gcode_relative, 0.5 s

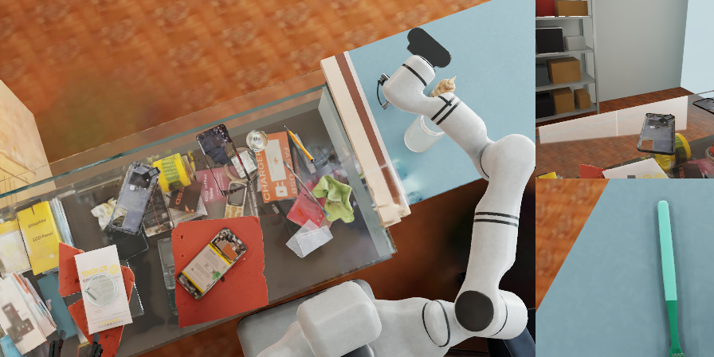R 481 -334 13, 21 -20 -96, -88 -47 -9, 10. L 201 478 117, 85 -40 -34, -42 -91 0, 62. Camera 157 100 1252, 19 -7 -98, -35 -94 0

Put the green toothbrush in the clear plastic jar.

T1 G91 G1 X-0.9 Y-1.1 Z35.5 A0.0 B0.5 C0.0 S0.0
T2 G91 G1 X0.0 Y0.0 Z0.0 A0.0 B0.0 C0.0 S62.0
